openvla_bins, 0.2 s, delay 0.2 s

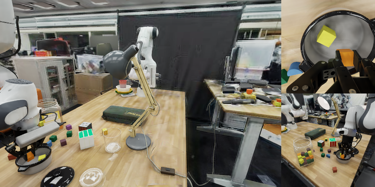R -476 266 591, -21 91 37, -49 23 -84, 26. Camera 493, 2 -95 -30

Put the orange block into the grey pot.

128 132 129 128 129 127 0
